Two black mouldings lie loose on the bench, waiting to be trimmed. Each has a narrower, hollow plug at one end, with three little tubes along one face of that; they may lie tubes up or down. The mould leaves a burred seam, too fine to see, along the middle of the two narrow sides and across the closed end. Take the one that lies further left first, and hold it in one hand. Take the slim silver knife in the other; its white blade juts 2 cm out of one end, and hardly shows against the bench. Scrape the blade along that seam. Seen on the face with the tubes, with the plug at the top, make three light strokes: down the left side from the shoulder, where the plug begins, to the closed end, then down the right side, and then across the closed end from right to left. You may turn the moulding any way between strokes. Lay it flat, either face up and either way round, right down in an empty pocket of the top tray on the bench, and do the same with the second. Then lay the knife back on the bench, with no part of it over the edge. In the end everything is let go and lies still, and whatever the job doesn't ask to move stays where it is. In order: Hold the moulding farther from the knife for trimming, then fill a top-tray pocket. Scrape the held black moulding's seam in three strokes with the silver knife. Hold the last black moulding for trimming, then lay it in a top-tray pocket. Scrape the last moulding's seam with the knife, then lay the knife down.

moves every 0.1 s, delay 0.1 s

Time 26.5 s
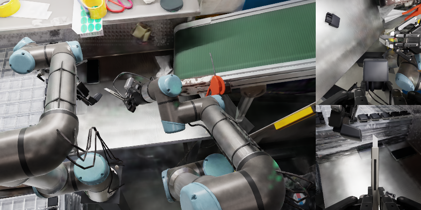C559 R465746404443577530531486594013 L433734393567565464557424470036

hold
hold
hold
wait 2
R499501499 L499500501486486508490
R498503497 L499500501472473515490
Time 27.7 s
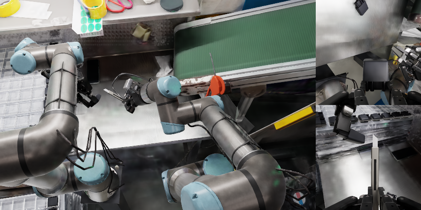C559 R463747403443577530531486594013 L434734393568564464573438528036

R486513491 L500500500452455525490
R486513491 L500500500459461521490
R487513491 L500500500466468518490
R488512492 L500500500470472515490
R489511492 L500500500473474514490
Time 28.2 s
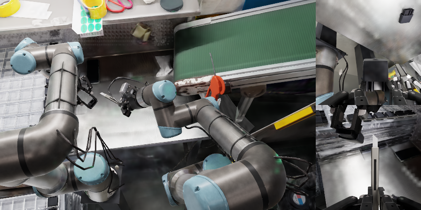C559 R460750401443577530531486594013 L434734393568564464558482579036

R490510493 L500500500475476513490
R491509493 L500500500477478512490
R492509494 L499500500479480511490
R493508495 L499500500482483509490
R494507495 L499500500487488507490
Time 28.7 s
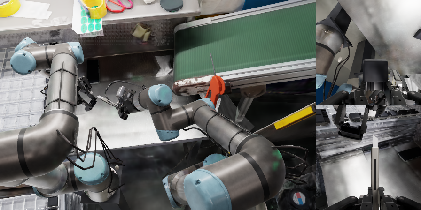C559 R456753399443577530531486594013 L434734393568564465538511592036

R495506495 L499500500491492504490
R495505495 L499500500495496502490
R496505495 L500500500497498501490
R496505495
R496504496
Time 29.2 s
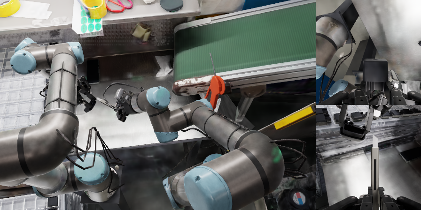C559 R455754398443577530531486594013 L434734393568564464529521593036

R497504496
R497504496
R497504497
R498503497
R498502497
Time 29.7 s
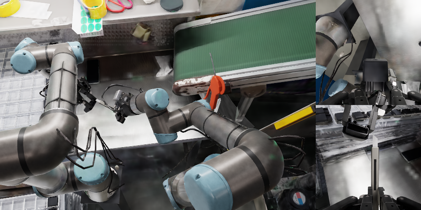C559 R454755397443577530531486594013 L434734393568564464529522593036

R499501497
R499501496
R499500496
R499500496
R499500496
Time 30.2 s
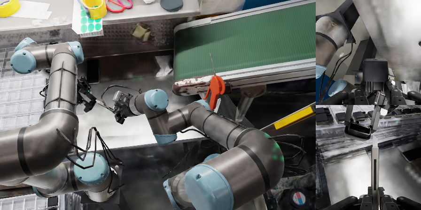C559 R453755396443577530531486594013 L434734393568564464529522593036

R499500496
R499500496
R499500497
R500501497
R500501498
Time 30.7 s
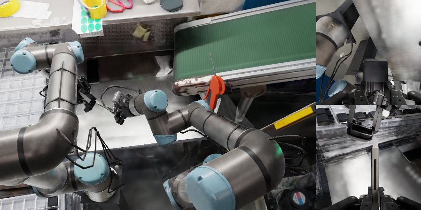C559 R453755395443577530531486594012 L434734393568564464529522593036

R500501498
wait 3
R497503499
R495505499
R493508499
R491510499
R490511499
R489512499
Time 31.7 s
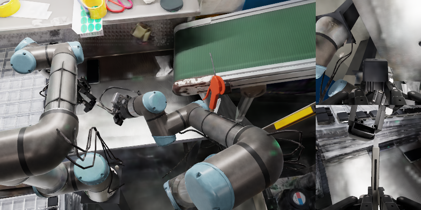C559 R452756394443577530531486594012 L434734393568564464529522593036

R489513499
R488513499
R489512500
R490511501
R491511504
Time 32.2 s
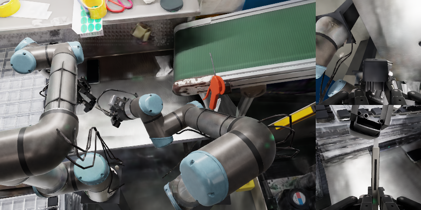C559 R448760394443577530531486594013 L434734393568564464529522593036

R493511507
R500511507 L500500500516515492490
R507512507 L500500500532530484490
R508510505 L500500500532529484490
R513509502 L500500500541539479490
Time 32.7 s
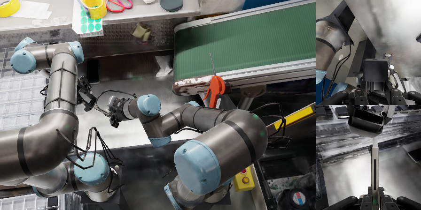C559 R447763396443577530531486594012 L434734393568564464539510592036

R516506499 L499500500547545475490
R517499498 L499500500552549473490
R518493497 L499500500555552471490
R515491497 L499500500548545475490
R515488496 L499500500548545475490
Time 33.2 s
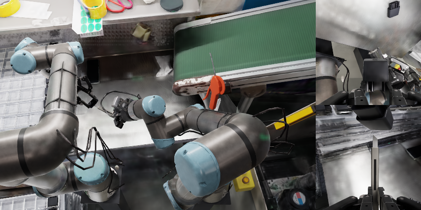C559 R452764395443577530531486594012 L434734393568564464570457557036

R515486496 L500500500549546475490
R513487497 L500500500543540478490
R513486497 L500500500545543477490
R514485497 L500500500547544476490
R512487497 L500500500542540478490
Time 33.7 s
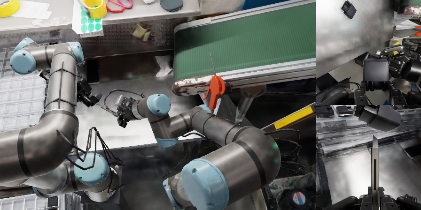C559 R456760394443577530531486594012 L434734393568564465567426494036

R513486497 L500500499544542477490
R514485496 L500500499547544476490
R512487497 L500501499542539478490
R513486497 L500501499544542477490
R513486497 L499501500545542477490
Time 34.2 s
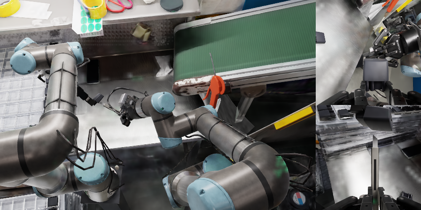C559 R459755393443577530531486594012 L434734393568564465533430436036

R512487497 L499500500542540478490
R512486497 L499500500541539479490
R512486498 L499500500539537480490
R511487498 L499500500537535481490
R510488499 L499500500533531483490
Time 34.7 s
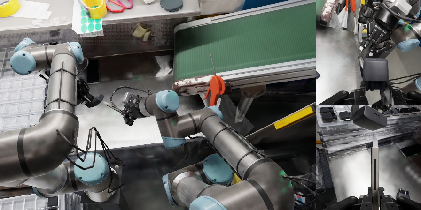C559 R463751392443577530531486594012 L434734393568564465486464408036

R505490500 L499500500531530484490
R500491501 L499500500530528484490
R496492502 L499500500529527485490
R494493502 L499500500527526486490
R493494502 L500500500525524487490
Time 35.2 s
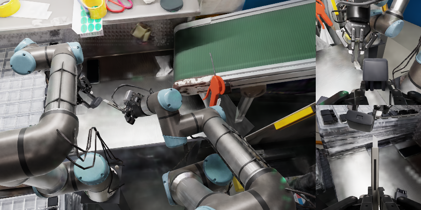C559 R464748392443577530531486594012 L434734393568564464454499411036

R495496501 L500500500519518490490
R495496501 L500500500513512493490
R495497501 L500500500507507496490
R495497501 L500500500503503498490
R495497501
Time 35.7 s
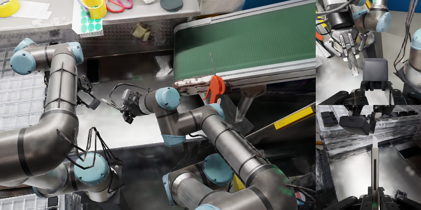C559 R462747392443577530531486594013 L434734393568564465440520422036

R495497501
R495497500
R495497500
R496498500
R496499500
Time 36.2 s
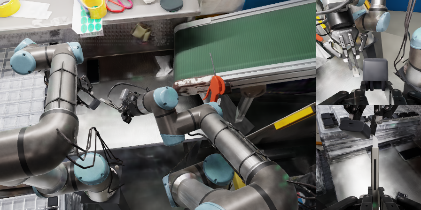C559 R461746392443577530531486594013 L434734393568564464440521423036

R497499500
R497500499
R497500499
R497500498
R497500498
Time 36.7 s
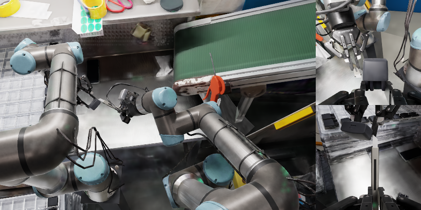C559 R460746392443577530531486594013 L434734393568564464440521423036

R497500498
R498500498
R498500498
hold
hold
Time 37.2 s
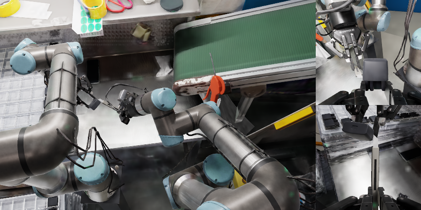C559 R459746391443577530531486594012 L434734393568564464440521423036

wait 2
R501498498
R502496496
R504493494
R505491492
R506490491
R506489491
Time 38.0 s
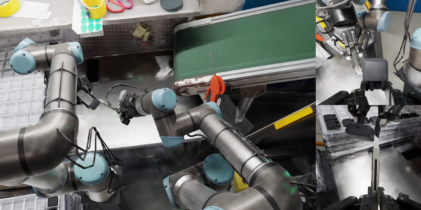C559 R460745390444577530531486594013 L434734393568564464440521423036

R506488491
R506488490
R506488491
R506489493
R508489496
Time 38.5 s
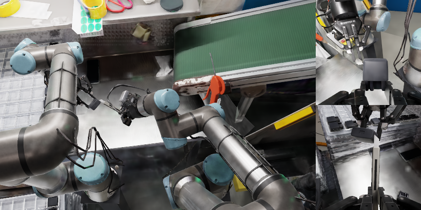C559 R462742387444577530531486594013 L434734393568564464440521423036

R509489498
R509492506 L500499501492493504490
R510496512501498500490 L500500501484485509490
R509499518 L500500500476477513490
R508501519502497499490 L500500500473475514490
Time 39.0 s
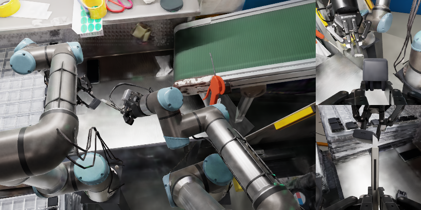C559 R464739387443577530531486594012 L434734393568564464444515419036

R507503521502497499490 L500500500471472516490
R505505522502497499490 L500500500469471516490
R504506523502497499490 L500500500467469517490
R503506522502497499490 L500500500469471516490
R502507522503497499490 L500500499468470516490
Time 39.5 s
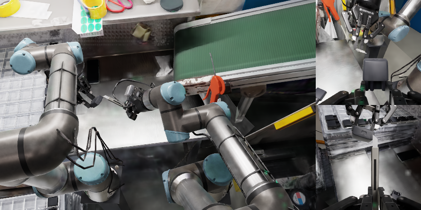C559 R466740393443577530528484595012 L434734393568564465470480407036

R501508522503497499490 L500500499468470517490
R500509523503497498490 L500500499466468517490
R500509521502497499490 L500500499469471516490
R498510520502497499490 L500500499470472516490
R497510518502497499490 L500500499471473515490
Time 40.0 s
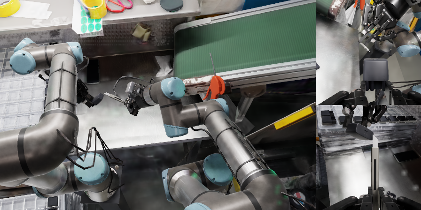C559 R467743399443577530524481595012 L434734393568564465505447415036

R496510516502497499490 L500501499472474514490
R496509515502497499490 L500501500474475514490
R496509514502498499490 L501501500476477513490
R497506510 L501500500482483509490
R496506508 L501500499488489506490
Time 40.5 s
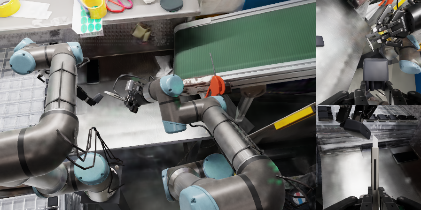C559 R465746404443577530521479595012 L434734393568564465535430438036

R496507506 L501501499493494503490
R495507504 L501501499496497502490
R495507504
R495507503
R495507502
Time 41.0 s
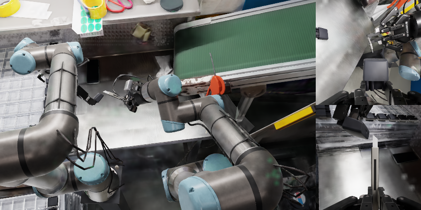C559 R464748405443576530521478595012 L434734393568564465542427447036

R495507502
R496507501
R496506501
R497505501
R498504500
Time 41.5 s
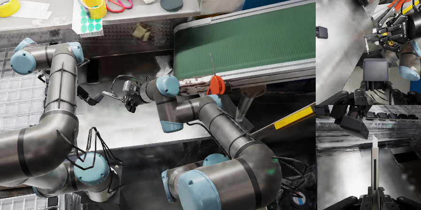C559 R463749406443576530521478595012 L434734393568564464543426448036

R498503499
R498503498
R499503498
R499502498
R498502498
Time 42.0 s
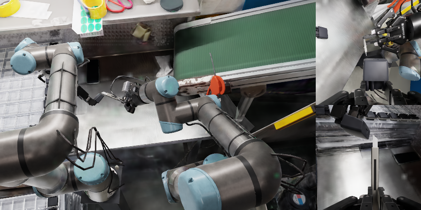C559 R462750406443576530521478595012 L434734393568564464542426447036

R498502497
R498502497
R498502497
R498502497
R498502497
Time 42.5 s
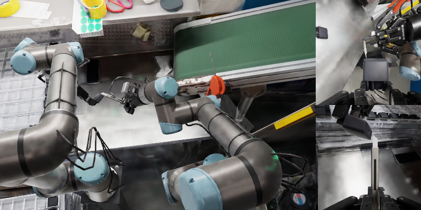C559 R461750405443576530521478595012 L434734393568564464542426447036

R498502497
R498501498
R499501499
hold
hold
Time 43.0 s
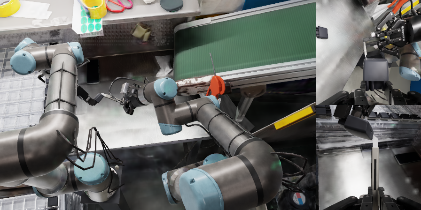C559 R461750404443576530521478595012 L434734393568564464542426447036

hold
R501498497
R503495495
R505491493
R506489491
R507487490
R508486489
R508485489
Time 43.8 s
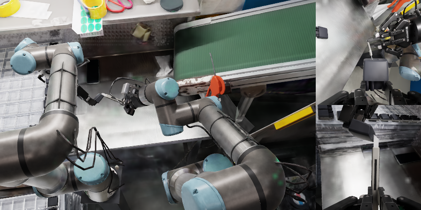C559 R462748402443577530521478595013 L434734393568564464542426447036

R508485489
R508486490
R508487492
R509487495
R510487498
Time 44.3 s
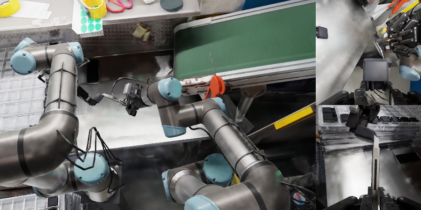C559 R465744399443577530521478595013 L434734393568564464542426447036

R513482505
R516478513502501500490
R523466526506504499490
R528455536511508498490
R533446543515511498490
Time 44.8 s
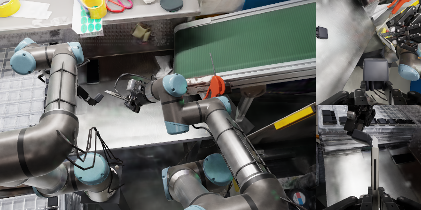C559 R469738401443576532521476595012 L434734393568564464542426447036

R536440548518513497490
R538436549519514497490
R538433550520515497490
R538432549520515497490
R538431549520515497490
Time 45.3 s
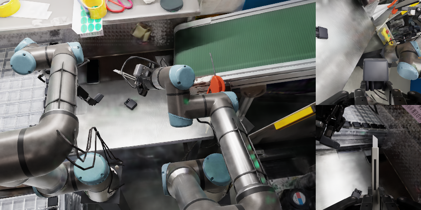C559 R479721415451570551532460586012 L434734393568564464542426447036

R538430548520515497490
R529446536515512498490
R529445536515512498490
R529444537516512498490
R531438540517513498490
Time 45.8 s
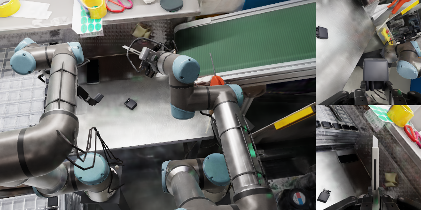C559 R489702427461560570542444572012 L434734393568564464542426447036

R533433543519514497490
R535430544519515497490
R535428544520515497490
R535427544520515497490
R527444534515512498490
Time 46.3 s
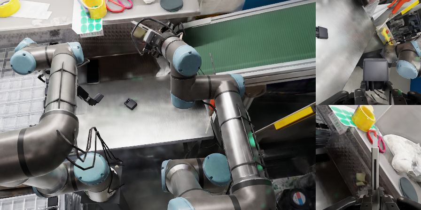C559 R498683440474546585548431553012 L434734393568564464542426447036

R519461523510508499490
R512478513506505500490
R506489507503503500490
R504494504
R502497502
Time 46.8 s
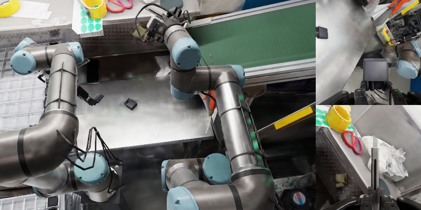C559 R504672447481537591551425541012 L434734393568564464542426447036

R501498501
hold
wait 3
L494502501500499502490
L480508505500496507490
L458516510501491516490
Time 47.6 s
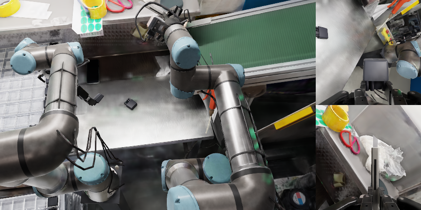C559 R504671447482537591552425540012 L434734393567565464543427447036

L430524516501484526490
L402530520502476535490
L376530522502467543490
L397523517502472535490
L382518515502467538490
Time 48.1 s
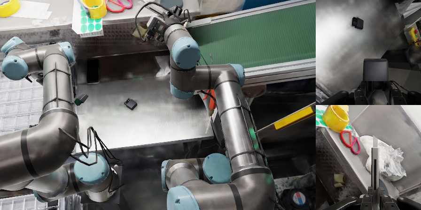C559 R504671447482537591552425541012 L412742398552582476569443456036

L372511510503462540490
L396506507503469532490
L387500502504465534490
L389494496504464532490
L393490492505465531490
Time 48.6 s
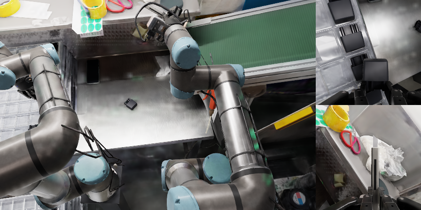C559 R504671447482537591552425541012 L379745401524597492596475484036

L412489491504470525490
L439491492503479517490
L463494495502487510490
L480496497501493505490
L490498498501496503490
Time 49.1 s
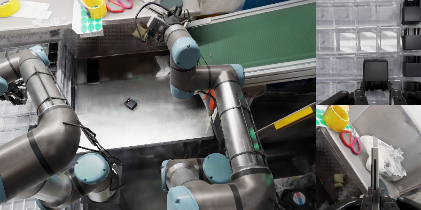C559 R504671447482537591552425541012 L355743400502600499599498511036

L495499499
L497499499
hold
hold
hold
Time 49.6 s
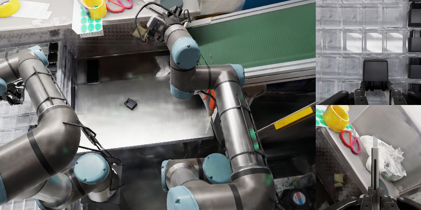C559 R504671447482537591552425541012 L353742399500600500599500513036

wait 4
L501515501
L501542500
L502556499500501500490
L502549499
L502535499
L501520500
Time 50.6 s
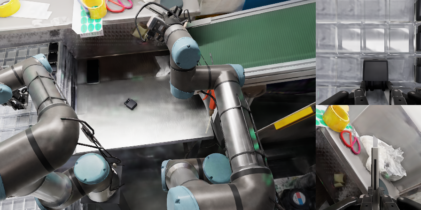C559 R504671447482537591552425541012 L354753399500600500599500513036

L501510500
L500505501
L500502501
hold
hold
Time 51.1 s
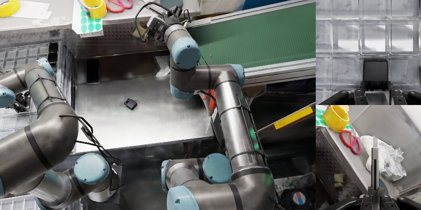C559 R504671447482537591552425541012 L354757399500600500599500513036

hold
hold
L500498500500500500514
L500499500500500500512
L500499500500500500512
L500499500500500500512
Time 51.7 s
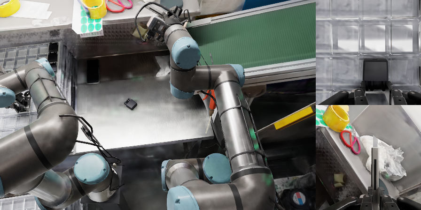C559 R504671447482537591552425541012 L354757399500600500599500513039

L500499500500500500507
hold
hold
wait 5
L504491498500500500513
L509482497500500500513
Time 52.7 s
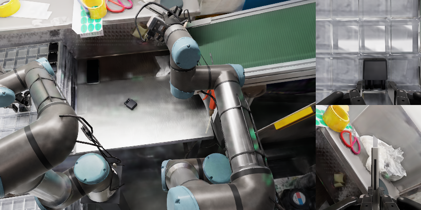C559 R504671447482537591552425541012 L354756399500600500599500513048

L524468492500500500527
L537456488500500500526
L549450483500500500527
L558447480500500500526
L563447477500500500514
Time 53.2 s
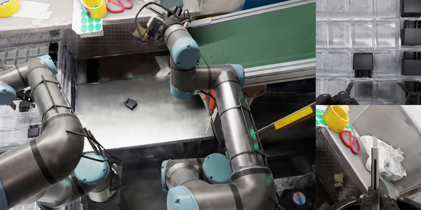C559 R504671447482537591552425541012 L362747396500600500599500512075

L566448476500500500513
L551461481
L535474486
L520485492
L510493496
